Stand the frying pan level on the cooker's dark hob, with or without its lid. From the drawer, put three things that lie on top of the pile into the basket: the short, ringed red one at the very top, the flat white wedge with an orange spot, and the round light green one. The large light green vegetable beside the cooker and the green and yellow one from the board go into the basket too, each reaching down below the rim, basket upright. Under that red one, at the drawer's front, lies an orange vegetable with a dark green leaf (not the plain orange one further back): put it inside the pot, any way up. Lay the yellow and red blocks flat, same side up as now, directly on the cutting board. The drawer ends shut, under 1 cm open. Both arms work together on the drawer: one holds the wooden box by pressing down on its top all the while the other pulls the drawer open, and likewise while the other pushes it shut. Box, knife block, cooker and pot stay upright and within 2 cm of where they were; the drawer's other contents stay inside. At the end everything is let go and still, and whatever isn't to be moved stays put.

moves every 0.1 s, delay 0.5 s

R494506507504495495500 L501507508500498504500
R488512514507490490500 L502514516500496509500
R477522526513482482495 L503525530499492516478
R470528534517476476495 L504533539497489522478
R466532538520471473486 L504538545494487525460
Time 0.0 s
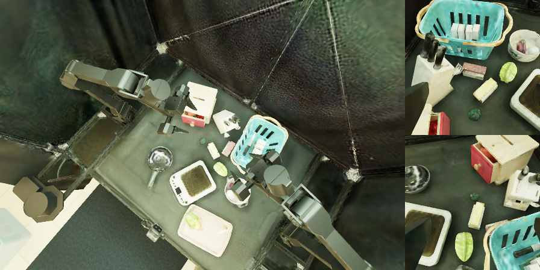C575 R530668271451566557575499566086 L488667308573563475467501406087

R465533539520470472492 L504539546492486525478
R465533539519470473485 L504539547490485524460
R465532539519470473494 L504538547488485524478
R466532539519469473484 L504535543486485521487
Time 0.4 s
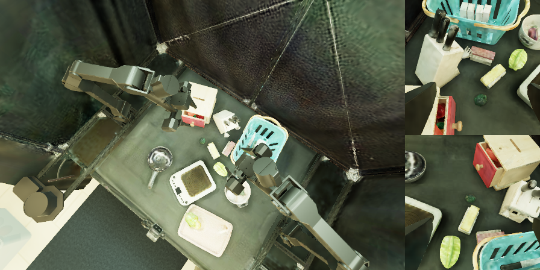C575 R524675278452568556560480577081 L488674316564574480475496403064

R467533538518469472495 L504533540486485519500
R469534536518468473489 L503523527490490513500
R471534536518468473500 L502514518493493508500
R474533533517469475500 L501505507497497503500
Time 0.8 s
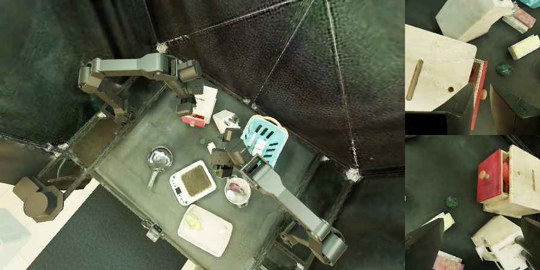C575 R510689293454571553510444583059 L490690335539590480499479402007

R477530530515471477505 L500502502
R484521522511480484500
R490513514507487490500
R495504506503494496500
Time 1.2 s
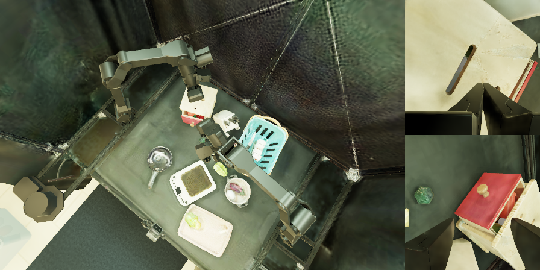C575 R497703307458575551453434558043 L491702349522593470522466409000

R499501503
hold
hold
hold
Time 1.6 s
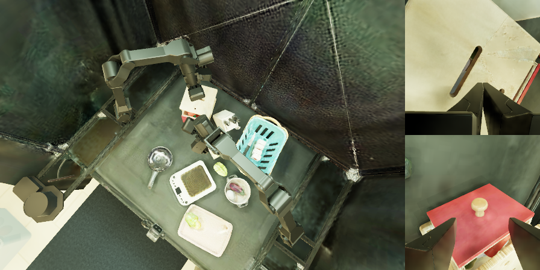C575 R489715318460577549421444523044 L491703350521593469524464410000

hold
R496508504500500500494 L502508496500501500500
R492517509500500500494 L503517491500502501500
R490521511 L503518492
R491520511 L501514495
R492515510 L500511499
R493514509 L500510499
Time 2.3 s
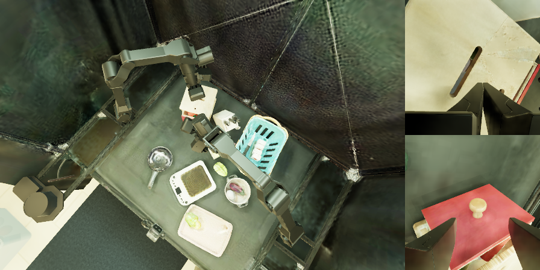C575 R488715319460577549419445520042 L491703350521593469524464410000

R496506506500500500472 L501506500
R498501501500499500472 L500503500
R500500500500499499486 L500502500
R500500500500500500493 L500502500
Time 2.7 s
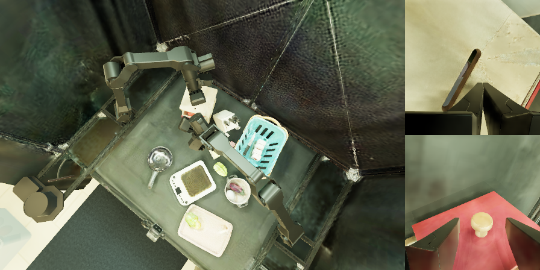C575 R484724323460578549419445521038 L492710347519593469523465409000

R500498501500500500493 L500502500
R500500499500500500493 L500502500
L500502500
L500502500
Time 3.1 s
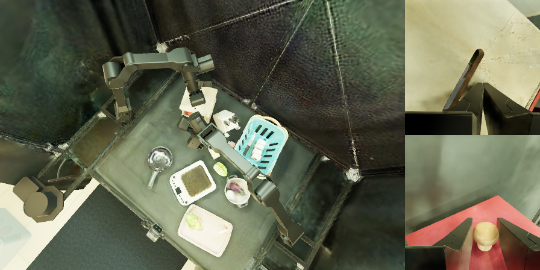C575 R484726324460578548419446521017 L492710347520593469523465409000

L500502500
L500502500
L500502500
L500502500
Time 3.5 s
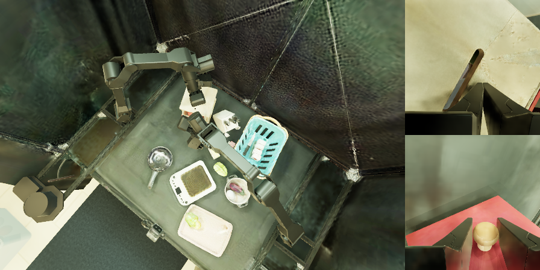C575 R484726324460578548419446521017 L492710347520593469523465409000

R497500491 L500502500
R493501481499499500490 L500502500
R491501472498499500490 L500502500
R490501469498499501490 L500502500
R489502467498499501490 L500502500
R490502467498499501490 L500502500
R492501473 L500503500
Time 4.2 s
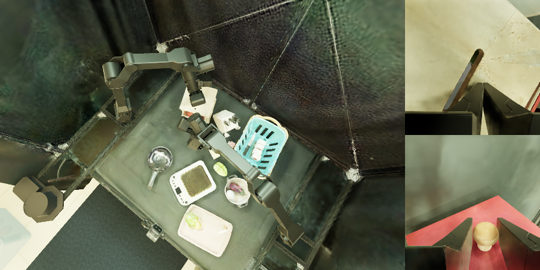C575 R483726322460578548419446521017 L492710347520593469523465409000

R494501480499499500490 L500502500
R497500490499499500521 L499503500
R498501496499499500521 L500502500
R500500499500500500517 L500502500
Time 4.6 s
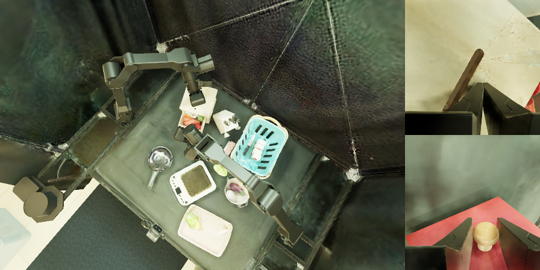C575 R480726310459579546418446521017 L492710347520593469523465409000

R501502500 L500502500
R506492495 L498489502
R510483490 L497476503
R510476483500503503500 L494475487504493509518
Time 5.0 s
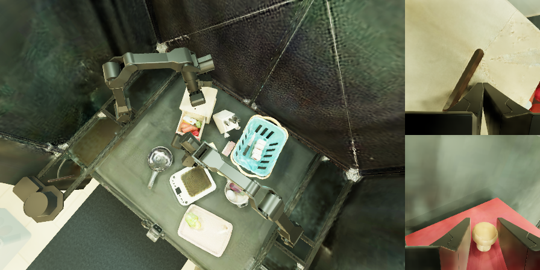C575 R477726303458579544419446520030 L492710347520593469523464409000

R508476480500505506500 L488481471508485518518
R505479476500509510500 L484493451513485519540
R503481475500511513500 L482503441515489515525
R502479468497515520500 L485506447513495509519
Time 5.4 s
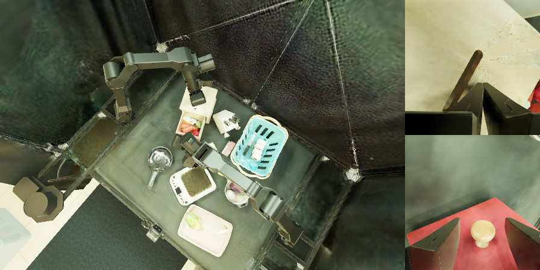C575 R478724302458579544419446520037 L492708347520593469523465409000

R502474463494518526500 L488505461510497505500
R505474465488522532507 L492503474508499502500
R507476469483523535507 L494503478506499501500
R511479478479523536508 L497501489503499501500
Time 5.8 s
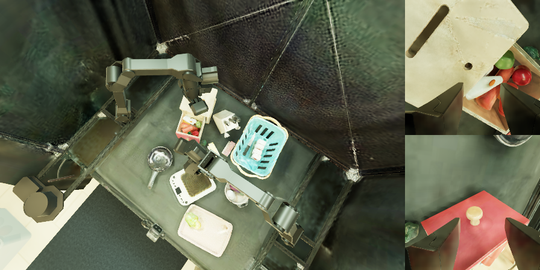C575 R481714294454575549427438527037 L487702333504598483543483411039

R511482482478521536500 L500500497
R511484486476520535506
R511486487475519535500
R512487489473518535507
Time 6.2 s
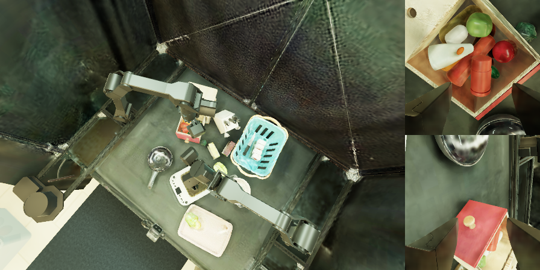C575 R483702279442559556471421554046 L482704317497600498547499412049

R514488492473517536500
R514489493472515535506
R514489494471514535500
R514490495470513535506
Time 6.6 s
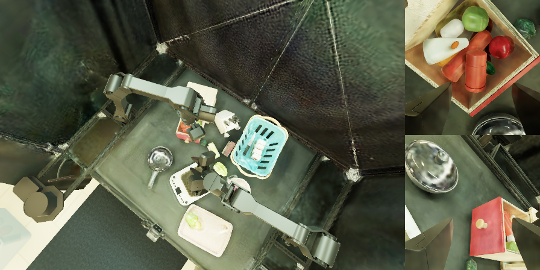C575 R487696274435549558521437575051 L482704316496600498548500412049

R515490496470513535500
R516491497470511535505
R516492498470510536500
R516493499469509536500
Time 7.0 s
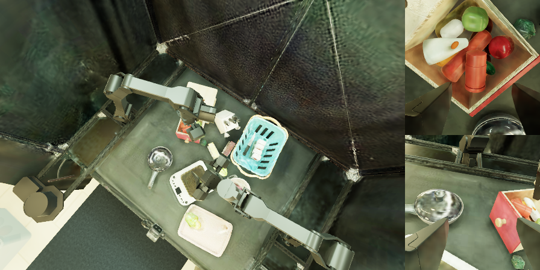C575 R493690270428537559562496578059 L482704316496600498548500412049

R516493499469508536500
R518494500469506535500
R518495500470505536500
R518496501471503534500
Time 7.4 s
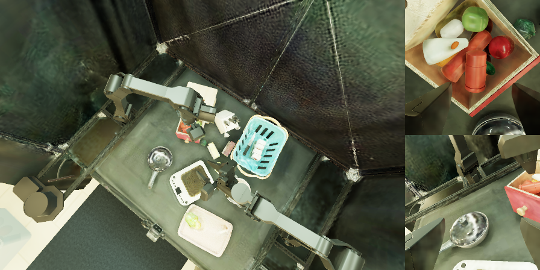C575 R498687269425527560564550558064 L482704316496600498548500412049

R517496501472502533500
R513498501480501524500
R508498499487500516500
R504500499494500506500
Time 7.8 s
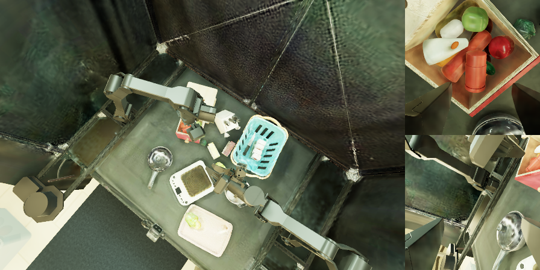C575 R505683269422513561527595515065 L482704316496600498548500412049

hold
hold
hold
hold
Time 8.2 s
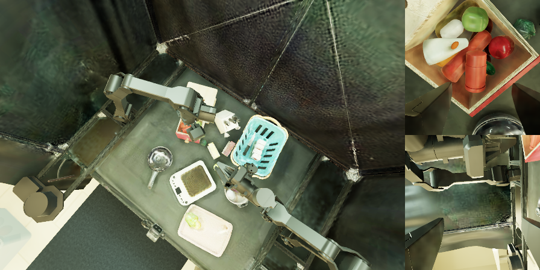C575 R510681270421503562492599485065 L482704316496600498548500412049

hold
hold
L500512501500501500486
L502522503500503499486
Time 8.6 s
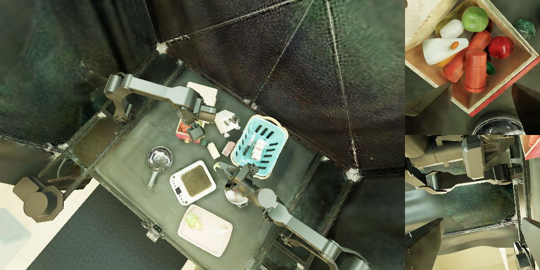C575 R511681270421503562490598483065 L482704316496600498548500412049

L502525503
L502521501500502500506
L501518501
L500518500
L500517500
L500515500
L500508500
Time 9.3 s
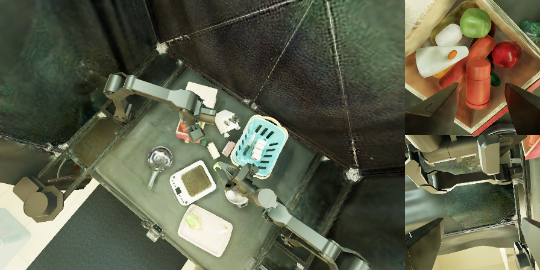C575 R511681270421503562490598483065 L482712317497600498545500411035

L500503500
L501500500500499500483
L501500500500499500483
L500500500500500500492
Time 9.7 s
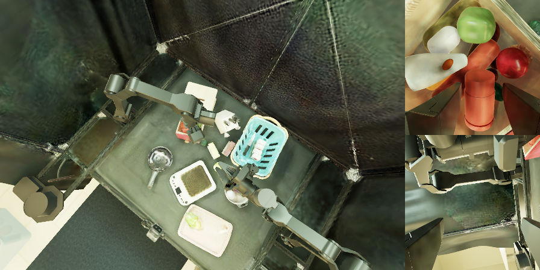C575 R511681270421503562490598483065 L482718317497600498545500411033

L500500500500500500495
L500501500500500500495
L500500500500500500495
L500487499500500500505
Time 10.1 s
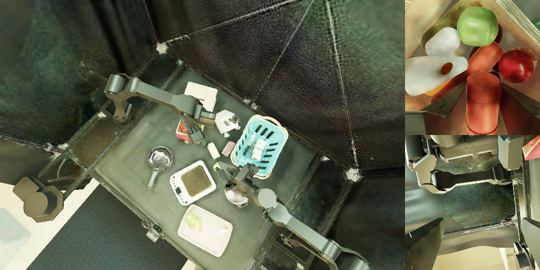C575 R511681270421503562490598483065 L482720317496600499545500411022

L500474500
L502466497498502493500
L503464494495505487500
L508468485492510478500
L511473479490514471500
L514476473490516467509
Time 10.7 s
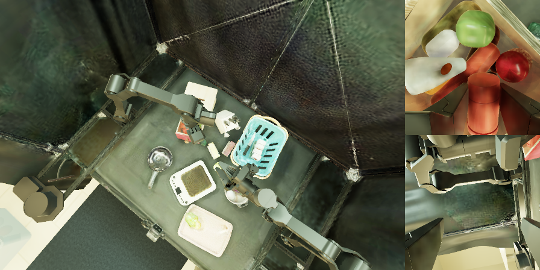C575 R511681270421503562490598483065 L483717317497600498545500411021

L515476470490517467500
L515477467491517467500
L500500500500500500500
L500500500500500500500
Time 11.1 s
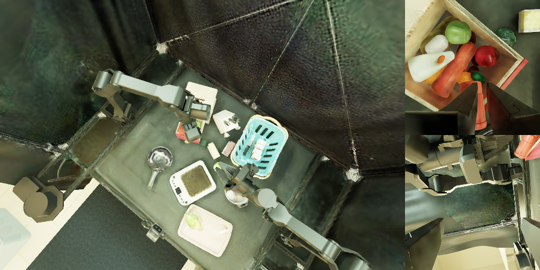C575 R511681270421503562490598483065 L485702312523596488531481407019

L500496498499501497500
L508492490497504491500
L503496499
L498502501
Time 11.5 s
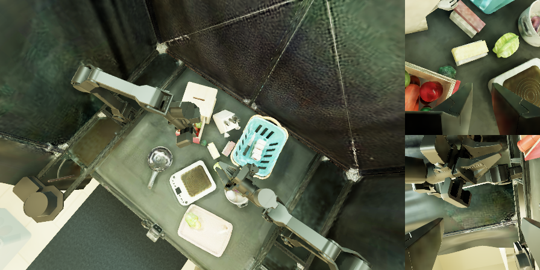C575 R511681270421503562490598483065 L491695302552581472504465406016

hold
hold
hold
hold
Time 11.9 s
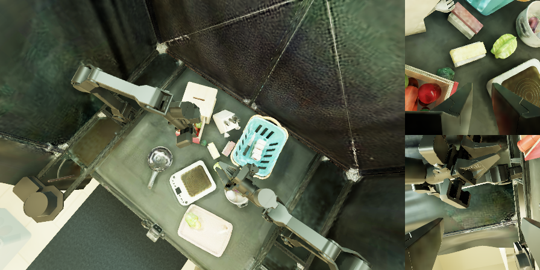C575 R511681270421503562490598483065 L490695302551581472504465406016

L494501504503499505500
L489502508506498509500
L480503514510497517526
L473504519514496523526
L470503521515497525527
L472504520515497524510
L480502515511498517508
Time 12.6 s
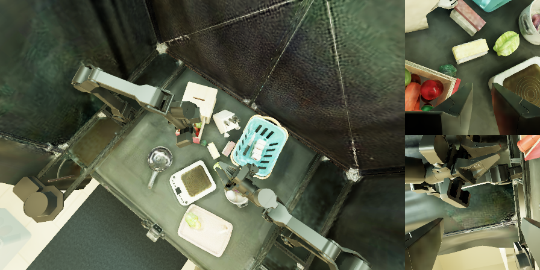C575 R511681270421503562490598483065 L488695304546585475507468405016

L487501510508499511500
L495501504503500505500
hold
hold
